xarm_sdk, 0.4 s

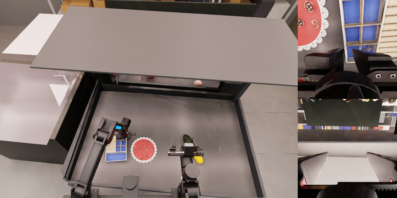R 246 -252 490, 100 -3 -6, 2 100 -2, 84. L 432 102 57, 12 -1 -99, 1 100 -1, 25. Camera -93 -47 1344, 57 -2 -82, -1 -100 2
right.set_servo_cartesian([246.0, -252.1, 489.8, -164.4, 86.5, -165.8])
right.set_gripper_position(850)
left.set_servo_cartesian([432.1, 101.7, 56.8, -179.6, 7.0, 179.5])
left.set_gripper_position(250)

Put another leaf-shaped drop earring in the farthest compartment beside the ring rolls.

right.set_servo_cartesian([246.0, -252.1, 489.9, -164.3, 86.5, -165.7])
left.set_servo_cartesian([418.0, -15.9, 61.1, -179.0, 13.9, 157.4])
left.set_gripper_position(325)
